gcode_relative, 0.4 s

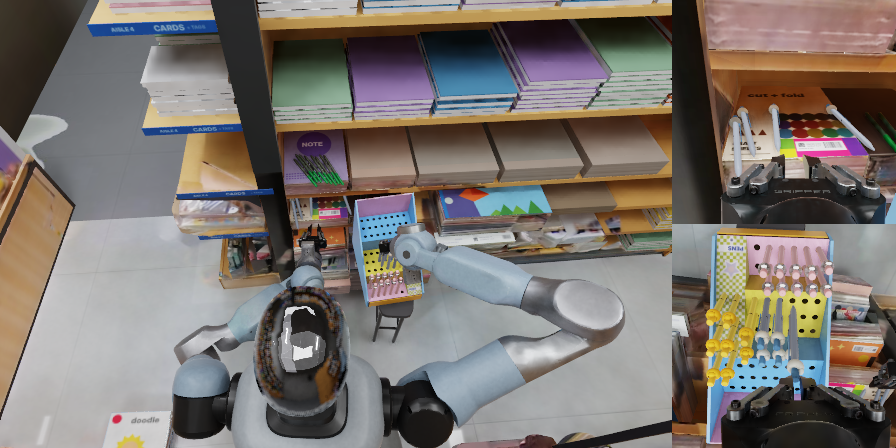R 494 -184 234, 55 13 -82, -23 97 -1, 9. L 644 48 92, 92 0 -38, 1 -100 3, 21. Camera -141 -49 1286, 55 2 -83, 4 -100 0

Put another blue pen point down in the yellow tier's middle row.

T1 G91 G1 X0.0 Y0.0 Z0.0 A0.0 B0.0 C0.0 S0.0
T2 G91 G1 X35.3 Y11.3 Z-9.9 A1.1 B10.4 C4.3 S21.5
